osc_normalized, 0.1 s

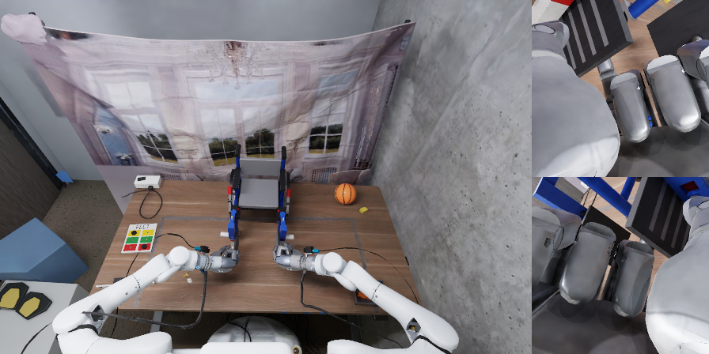R 497 -113 175, 93 29 -21, 32 -93 17, 30, tips -55 -136 234, -52 -175 234, -25 -138 135, -4 -141 131, 14 -147 123. L 502 96 133, 91 -35 -22, -39 -90 -17, 31, tips -62 142 220, -61 184 222, -30 148 124, -9 149 120, 11 155 112. Camera -74 -9 1244, 67 -3 -74, -1 -100 3

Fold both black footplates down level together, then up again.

[-0.011, 0.005, 0.003, -0.002, 0.003, 0.003, 0.31, 0.000, 0.000, 0.000, -0.002, -0.006, 0.002, 0.000, 0.000, 0.000, 0.000, 0.000, 0.000, 0.000, 0.000, 0.000, -0.010, -0.005, -0.002, 0.000, 0.000, 0.000, 0.30, 0.000, 0.000, 0.000, 0.000, 0.000, 0.000, 0.000, 0.000, 0.000, 0.000, 0.000, 0.000, 0.000, 0.000, 0.000]
